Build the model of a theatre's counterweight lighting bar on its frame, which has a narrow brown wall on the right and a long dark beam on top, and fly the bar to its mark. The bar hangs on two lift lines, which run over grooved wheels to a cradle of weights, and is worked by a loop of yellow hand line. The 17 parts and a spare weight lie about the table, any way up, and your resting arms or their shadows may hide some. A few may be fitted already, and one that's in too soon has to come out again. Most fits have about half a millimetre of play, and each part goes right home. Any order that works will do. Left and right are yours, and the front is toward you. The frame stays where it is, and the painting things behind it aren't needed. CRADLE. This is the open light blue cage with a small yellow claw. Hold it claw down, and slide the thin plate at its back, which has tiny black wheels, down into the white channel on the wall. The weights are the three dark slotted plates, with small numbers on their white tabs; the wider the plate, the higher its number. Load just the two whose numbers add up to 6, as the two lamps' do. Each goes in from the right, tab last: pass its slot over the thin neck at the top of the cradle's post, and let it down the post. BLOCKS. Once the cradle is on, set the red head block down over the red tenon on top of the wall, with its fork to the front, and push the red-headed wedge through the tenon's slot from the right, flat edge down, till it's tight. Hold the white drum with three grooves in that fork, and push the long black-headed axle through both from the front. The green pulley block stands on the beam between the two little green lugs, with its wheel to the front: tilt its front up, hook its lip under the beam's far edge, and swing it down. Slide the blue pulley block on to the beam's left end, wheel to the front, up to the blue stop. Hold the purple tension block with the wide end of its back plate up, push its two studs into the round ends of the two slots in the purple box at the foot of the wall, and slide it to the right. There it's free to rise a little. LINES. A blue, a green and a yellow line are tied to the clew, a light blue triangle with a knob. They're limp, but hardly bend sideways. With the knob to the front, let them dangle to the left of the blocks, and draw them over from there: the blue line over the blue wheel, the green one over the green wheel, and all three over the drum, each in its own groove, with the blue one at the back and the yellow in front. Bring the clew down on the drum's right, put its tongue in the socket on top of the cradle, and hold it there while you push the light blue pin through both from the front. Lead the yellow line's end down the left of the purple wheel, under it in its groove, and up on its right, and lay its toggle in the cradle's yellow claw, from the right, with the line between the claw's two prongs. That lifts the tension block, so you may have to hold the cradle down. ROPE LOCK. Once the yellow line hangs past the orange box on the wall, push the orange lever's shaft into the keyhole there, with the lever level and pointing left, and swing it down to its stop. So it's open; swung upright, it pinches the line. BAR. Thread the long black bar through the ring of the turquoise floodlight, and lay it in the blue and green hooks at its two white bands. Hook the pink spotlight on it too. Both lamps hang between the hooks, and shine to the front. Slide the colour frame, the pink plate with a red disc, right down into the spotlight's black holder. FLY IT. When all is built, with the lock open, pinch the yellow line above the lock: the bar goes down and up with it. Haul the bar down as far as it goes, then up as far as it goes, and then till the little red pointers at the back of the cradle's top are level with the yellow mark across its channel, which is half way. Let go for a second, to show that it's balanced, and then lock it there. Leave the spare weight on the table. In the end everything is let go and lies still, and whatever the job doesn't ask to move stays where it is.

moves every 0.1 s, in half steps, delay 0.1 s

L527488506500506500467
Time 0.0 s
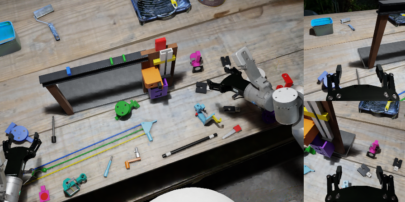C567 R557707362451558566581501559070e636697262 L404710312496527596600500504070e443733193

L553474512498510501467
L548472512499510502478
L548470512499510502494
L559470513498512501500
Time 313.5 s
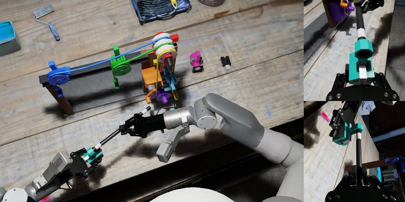C567 R477712316404526488472413540011e612706289 L458728300570542558563502423037e395669191

R486498490
R490498491
R492498493
R490498491
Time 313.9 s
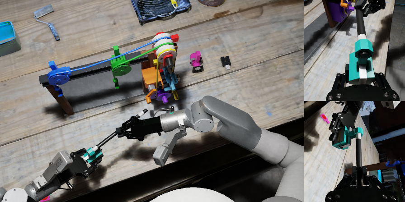C567 R475712314404526488472413540011e610707290 L458728300570542558563502423037e395669191

R490498491
R493498494
hold
hold
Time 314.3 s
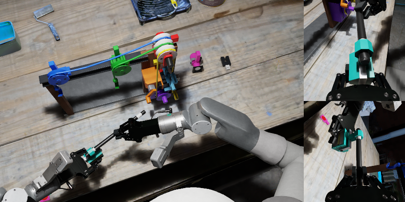C567 R474712313404526488472413540011e609708290 L458728300570542558563502423037e395669191

hold
R492498493
R483498487
R480496484
R480496484
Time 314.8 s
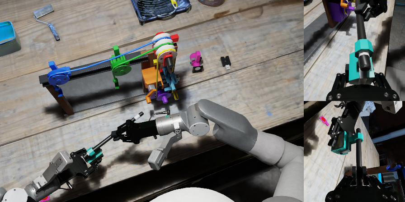C567 R471712311404526488472413540011e608709290 L458728300570542558563502423037e395669191

R480498484
R483498487
R486498490
R493498496
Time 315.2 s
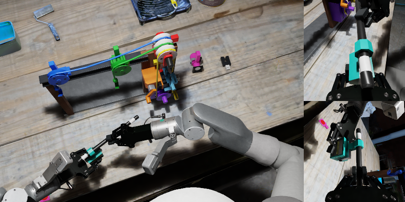C567 R468711308404526488472413539011e605710291 L458728300570542558563502423037e395669191

R493498494
R492498493
R488498490
R490498493
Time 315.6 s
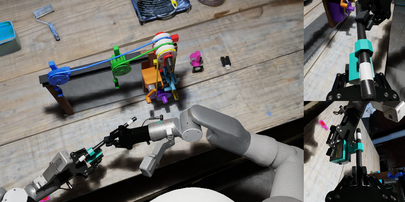C567 R466711307404526488472413539011e604711291 L458728300570542558563502423037e395669191

R495498496
hold
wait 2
L500500500500500500514
L500500500500500500512
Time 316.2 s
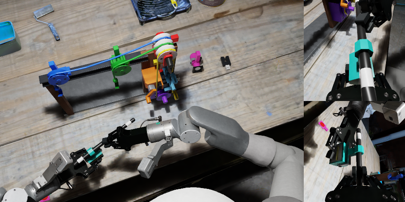C567 R466711306404526488472413539011e603711291 L458728300570542558563502423042e395669191

L500500500500500500510
hold
hold
hold
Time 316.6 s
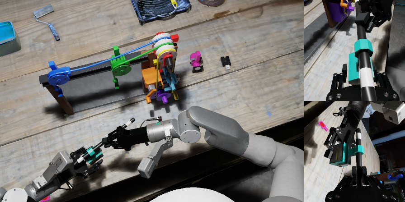C567 R466711307404526488472413539011e603711291 L458728300570542558563502423048e395669190

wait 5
L490500491
L478500483
L462500472
L454502465
R489490524500514500490 L450502464
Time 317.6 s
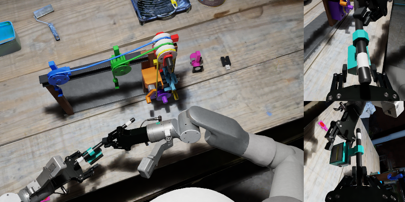C567 R466711307404526488472413539011e602711291 L452728295570541558563502422048e396667186

R477480547501526498490 L452502465
R474472553500528500490 L471502479
R474472553499528502490 L487502494
R473472555500530500490
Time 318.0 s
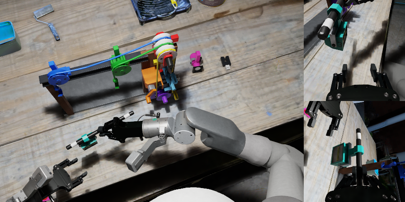C567 R461707318404527509480413545011e598712293 L446728290570542558563502423048e398665181

R471472554500530500490
R472472550500528500490
R475478549500526500490
R483486530500516500490
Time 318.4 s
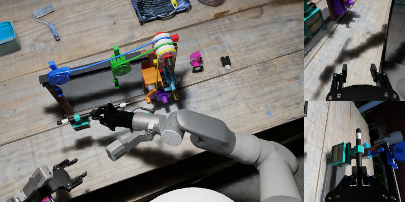C567 R456702330408527529490413548011e590713295 L446728290570542558563502423048e398665181

R486492525500512500490
R488494532500512500490
R487494529500510500490
R492496520500508500490
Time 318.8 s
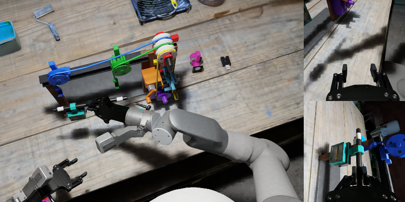C567 R453700335411527537494413549011e585713297 L446728290570542558563502423048e398665181

R495500517
R495502515
R497502518
R497500516
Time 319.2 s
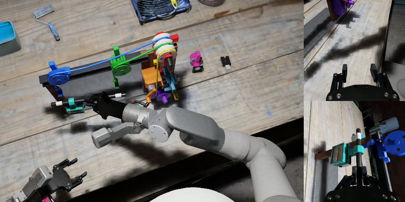C567 R452700338411527538495413549011e583712298 L446728290570542558563502423048e398665181

R499502516
R497502516
R498502512
R500500506
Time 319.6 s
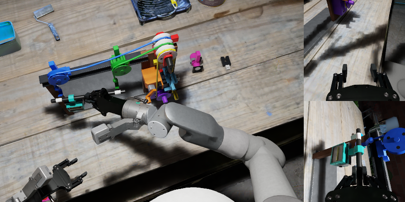C567 R452700340412527538495413549011e582712298 L446728290570542558563502423048e398665181

hold
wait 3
R498500512
R497500524
R496500528
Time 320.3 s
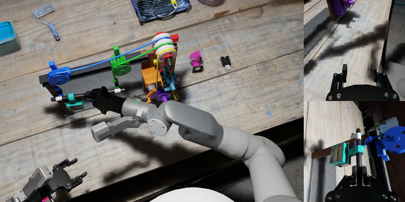C567 R452700343412527538495413549011e582711299 L446728290570542558563502423048e398665181

R494500525
R497498516
R498502512
R497506510
